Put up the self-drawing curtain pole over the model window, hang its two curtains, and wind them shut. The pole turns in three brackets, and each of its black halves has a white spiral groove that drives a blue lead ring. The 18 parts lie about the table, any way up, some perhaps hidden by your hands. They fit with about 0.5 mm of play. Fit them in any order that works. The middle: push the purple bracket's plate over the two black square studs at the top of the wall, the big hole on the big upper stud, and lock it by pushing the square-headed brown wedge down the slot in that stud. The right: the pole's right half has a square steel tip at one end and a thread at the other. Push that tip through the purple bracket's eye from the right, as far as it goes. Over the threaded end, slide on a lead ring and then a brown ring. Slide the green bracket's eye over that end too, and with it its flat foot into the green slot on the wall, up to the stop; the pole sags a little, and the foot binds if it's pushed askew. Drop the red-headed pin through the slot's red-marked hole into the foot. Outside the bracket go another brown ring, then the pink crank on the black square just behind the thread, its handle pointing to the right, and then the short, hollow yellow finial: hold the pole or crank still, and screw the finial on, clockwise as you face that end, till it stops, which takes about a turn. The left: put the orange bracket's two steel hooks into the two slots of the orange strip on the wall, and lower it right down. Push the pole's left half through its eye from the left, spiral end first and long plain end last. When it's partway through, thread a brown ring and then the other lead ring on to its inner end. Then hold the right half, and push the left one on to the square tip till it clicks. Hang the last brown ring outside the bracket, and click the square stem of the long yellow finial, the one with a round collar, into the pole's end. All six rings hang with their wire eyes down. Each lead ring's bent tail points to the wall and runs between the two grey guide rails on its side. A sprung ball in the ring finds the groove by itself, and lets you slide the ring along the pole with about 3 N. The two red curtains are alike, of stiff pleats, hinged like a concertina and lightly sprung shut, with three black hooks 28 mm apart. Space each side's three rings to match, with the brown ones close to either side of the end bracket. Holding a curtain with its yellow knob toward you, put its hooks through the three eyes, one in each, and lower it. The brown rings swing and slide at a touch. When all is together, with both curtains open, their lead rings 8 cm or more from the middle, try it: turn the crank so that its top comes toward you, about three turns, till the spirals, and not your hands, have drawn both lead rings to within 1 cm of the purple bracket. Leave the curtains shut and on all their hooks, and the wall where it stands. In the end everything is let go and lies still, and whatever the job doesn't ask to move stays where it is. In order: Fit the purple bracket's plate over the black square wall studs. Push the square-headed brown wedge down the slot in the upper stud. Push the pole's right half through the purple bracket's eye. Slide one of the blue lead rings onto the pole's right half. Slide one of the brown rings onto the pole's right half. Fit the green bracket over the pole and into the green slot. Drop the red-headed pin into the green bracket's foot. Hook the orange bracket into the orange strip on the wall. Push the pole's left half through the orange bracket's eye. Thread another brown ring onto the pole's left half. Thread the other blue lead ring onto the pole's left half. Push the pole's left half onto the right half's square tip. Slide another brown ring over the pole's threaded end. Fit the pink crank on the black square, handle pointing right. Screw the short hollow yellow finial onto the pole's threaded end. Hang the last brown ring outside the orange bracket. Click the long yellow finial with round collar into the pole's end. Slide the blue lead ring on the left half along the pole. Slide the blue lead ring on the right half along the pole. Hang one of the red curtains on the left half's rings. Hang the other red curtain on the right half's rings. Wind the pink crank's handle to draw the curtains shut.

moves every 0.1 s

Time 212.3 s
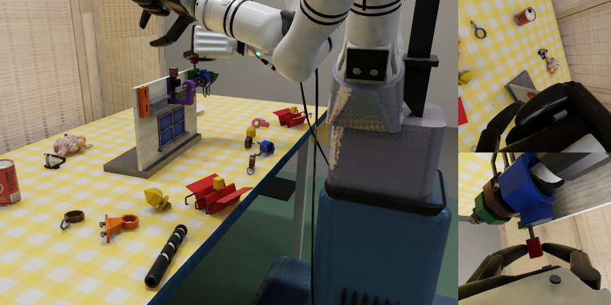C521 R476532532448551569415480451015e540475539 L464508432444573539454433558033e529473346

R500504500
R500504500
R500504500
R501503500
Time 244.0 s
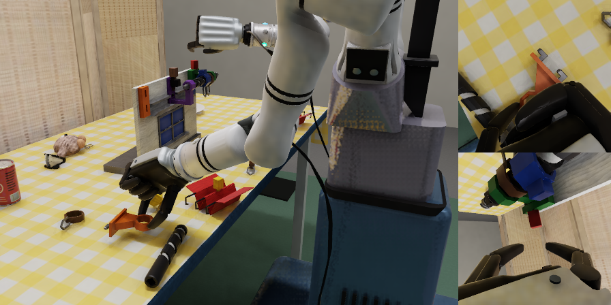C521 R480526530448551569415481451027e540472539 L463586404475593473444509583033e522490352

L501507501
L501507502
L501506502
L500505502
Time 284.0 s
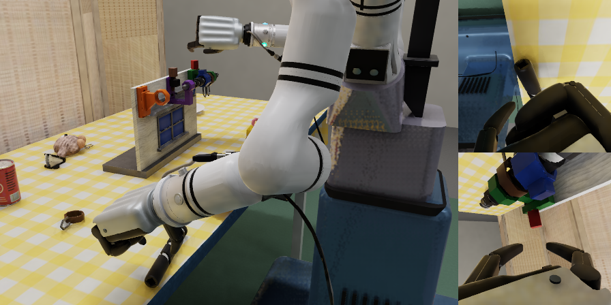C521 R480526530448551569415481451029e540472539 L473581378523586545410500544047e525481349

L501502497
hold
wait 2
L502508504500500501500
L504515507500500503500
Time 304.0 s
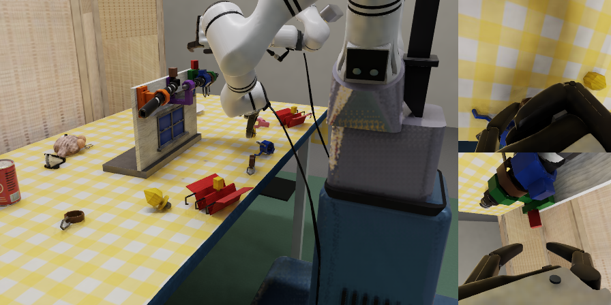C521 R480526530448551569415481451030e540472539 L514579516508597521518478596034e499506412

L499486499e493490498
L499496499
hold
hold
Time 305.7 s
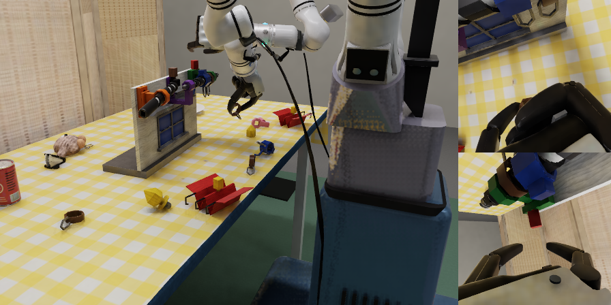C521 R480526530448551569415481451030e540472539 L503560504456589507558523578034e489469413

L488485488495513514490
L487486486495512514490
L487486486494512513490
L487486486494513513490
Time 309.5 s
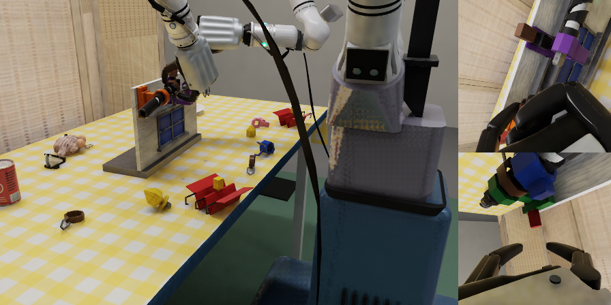C521 R480526530448551569415481451030e540472539 L467541477429556543566575512034e490467393

L499501497
hold
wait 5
L499500497499500500490
L498501493
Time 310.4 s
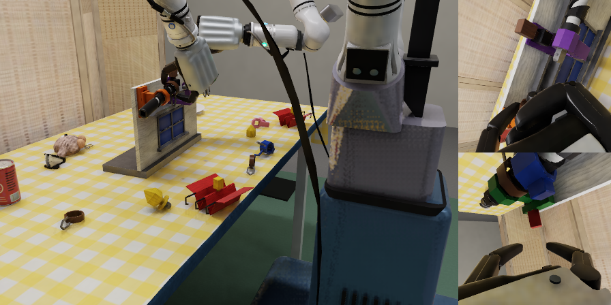C521 R480526530448551569415481451030e540472539 L467542476429556543566575511034e490467392

L498502492498499501490
L498503492
L498502495
L497502494498500501490
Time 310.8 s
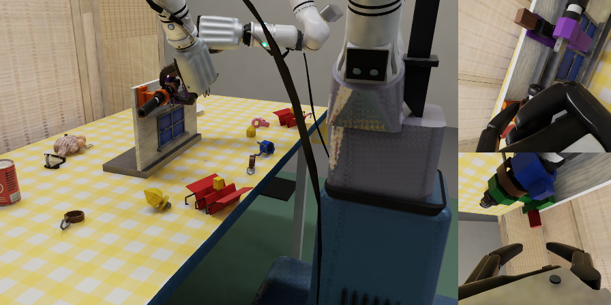C521 R480526530448551569415481451030e540472539 L467542473428556541565575511034e490467391

L497502493
L498501495
L499501497
hold
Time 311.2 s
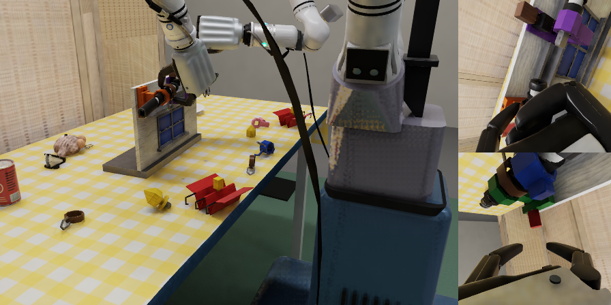C521 R480526530448551569415481451030e540472539 L466542472428556541565576510034e490466391

hold
hold
L500501499499500500514
L500501499499500500507
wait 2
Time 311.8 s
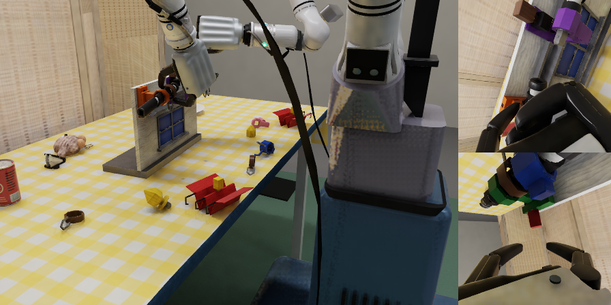C521 R480526530448551569415481451030e540472539 L466543472428556540565576509034e490466391

hold
hold
L500499500500500500516
L501499499500500500516
L501499500500500500509
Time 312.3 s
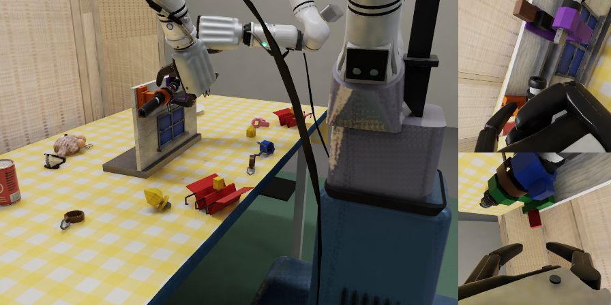C521 R480526530448551569415481451030e540472539 L466543471428557540565576509043e490466391

hold
L504496498
L509492495
L516486491
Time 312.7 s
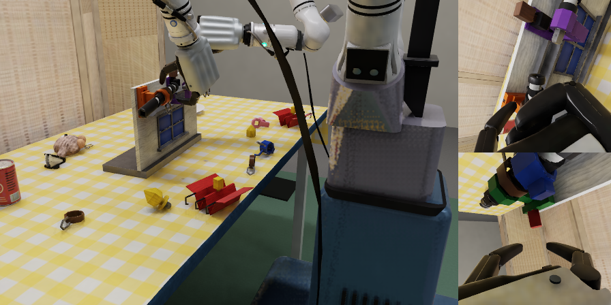C521 R480526530448551569415481451030e540472539 L469540470428557540565576509043e491464389

L521482489
L514488493
L503495498
hold
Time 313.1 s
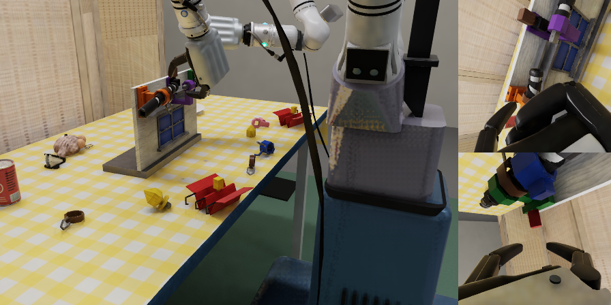C521 R480526530448551569415481451030e540472539 L473537467428557540565576509043e493461384

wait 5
L510511504503498496500
L520522506505496492500
L527528507505496489500
L518518505503497493500
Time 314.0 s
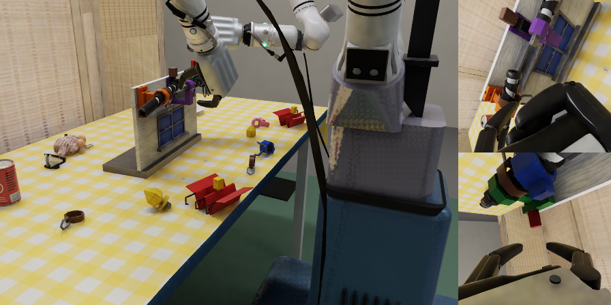C521 R480526530448551569415481451030e540472539 L480544469432561540571568517043e493468382

L518518506504497493500
L521523508505496492500
L525528507505495490500
L517518505503497494500
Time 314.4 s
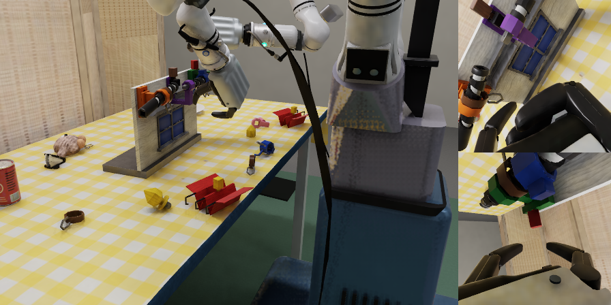C521 R480526530448551569415481451030e540472539 L487552472436566540577559525043e494476380

L517518506503497494500
L520522510505495491500
L526527511506494489500
L516517507503496494500
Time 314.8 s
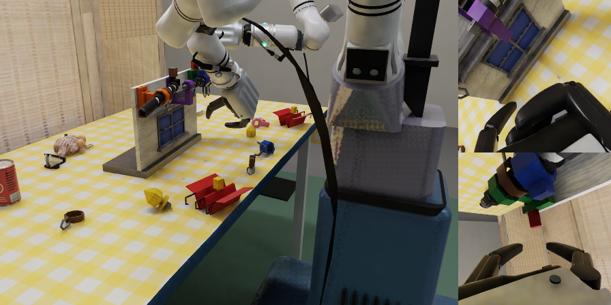C521 R480526530448551569415481451030e540472539 L495561475441570540581548534043e496486379

L517516508503496494505
L522520512505495492505
L527524512505494490500
L527522513505493490500
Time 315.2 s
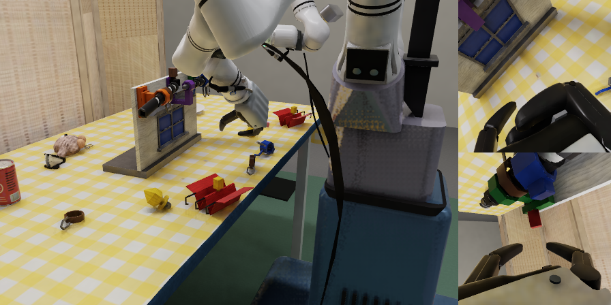C521 R480526530448551569415481451030e540472539 L503569480446574540582537543044e500496379

L528520515505492489500
L526517514505493490500
L526514516505493490500
L529513518504491488500
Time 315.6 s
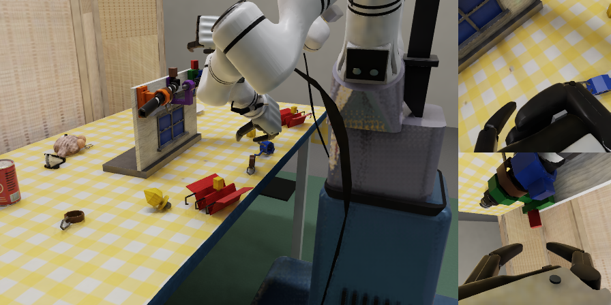C521 R480526530448551569415481451030e540472539 L513575486453579539581522555044e507508380

L525509516504493490500
L524506516504493491500
L523505517503492490500
L523504516503494491500
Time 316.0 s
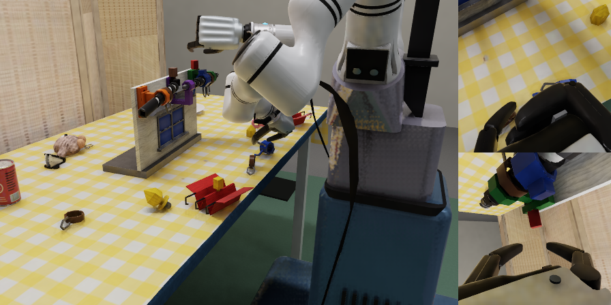C521 R480526530448551569415481451030e540472539 L522578492459583539577508564044e513516381

L514502510502496495500
L511501508501496495500
L511500509501496495500
L512500510501497496500
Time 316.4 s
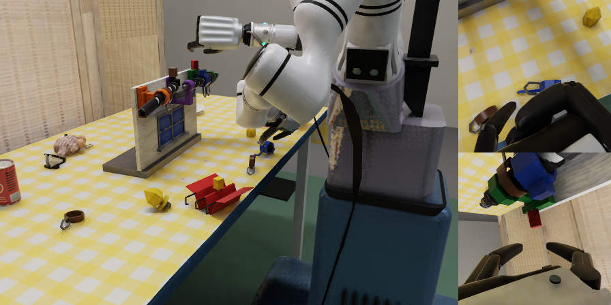C521 R480526530448551569415481451030e540472539 L527579495463585537573502568045e517519383

L510500508501498496500
L508500507501498497500
L507500506501498497500e500502504
L507500506501498497500e499501504
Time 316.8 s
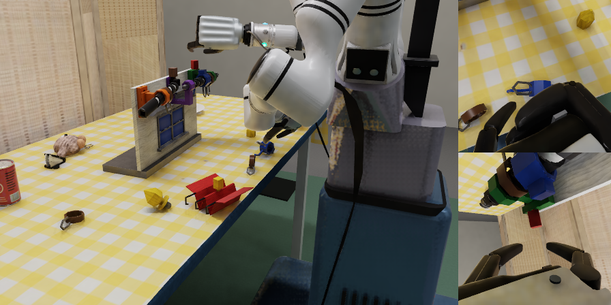C521 R480526530448551569415481451030e540472539 L529579498465586537571498571045e518521384

L507501505501498497500
L506501505
L505500503
L502500501
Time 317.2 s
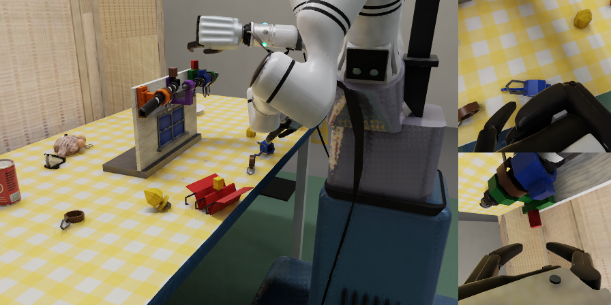C521 R480526530448551569415481451030e540472539 L530579499466586537569496572045e519522385

L502499501
L502499501
L502499501
L502499501
L502499501
L502499501
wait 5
L498507503
L495514506
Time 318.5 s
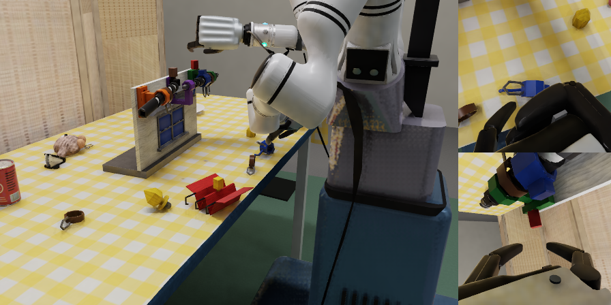C521 R480526530448551569415481451030e540472539 L530581500466586538570496571045e520523386

L493516507
L494515507
L496512505
L498508504
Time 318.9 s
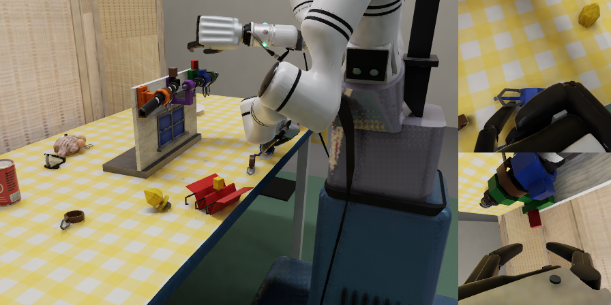C521 R480526530448551569415481451030e540472539 L528586503466586538570496572045e522525391

L499505503500500498491e495499506
L499503502500500499491e492497504
L498502499500500500460
L498502498500500500462
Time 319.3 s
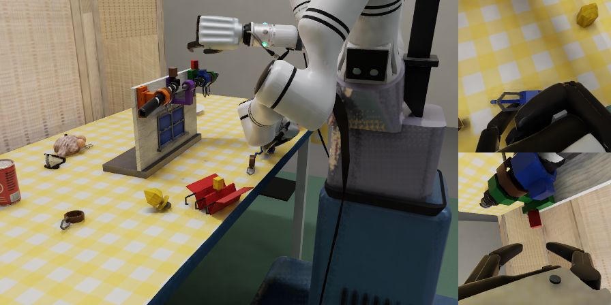C521 R480526530448551569415481451030e540472539 L528587504467586538570495571033e521525392

L498502498499499500473
L498502499499499500473
L498502499500500500473
L498498498
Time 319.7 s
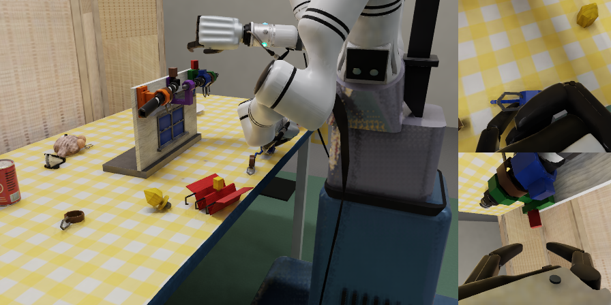C521 R480526530448551569415481451030e540472539 L528587504467586538570495571033e521525392

L498495498
L498487499
L499480500
L499477499
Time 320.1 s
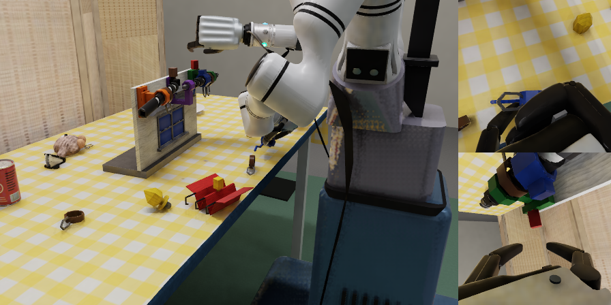C521 R480526530448551569415481451030e540472539 L528581503468587538570494572033e517522390

L498477499
L497487499e485487498
L497496499e492493500
L499501498
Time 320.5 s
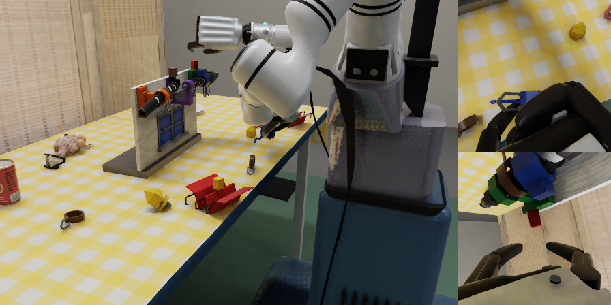C521 R480526530448551569415481451030e540472539 L528576503467586538570495571033e512518389

hold
hold
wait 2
Le488490504
Le477482510
